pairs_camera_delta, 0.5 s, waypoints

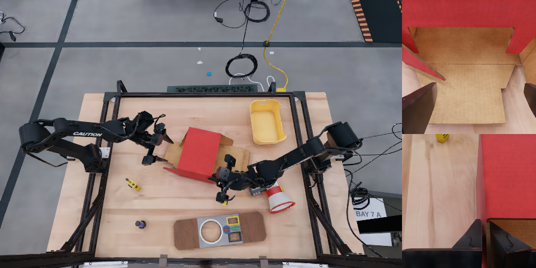R 40 174 955, -77 7 63, 24 -89 39, 2. L -139 72 1021, 73 44 53, -25 88 -40, 79. Camera 1032, -2 -41 -91

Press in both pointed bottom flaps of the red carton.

R: position x=+0 y=+0 z=+0 grip=-2 | L: position x=-8 y=+36 z=-15 rotation rx=+1.2 ry=-5.2 rz=+1.5 grip=+1
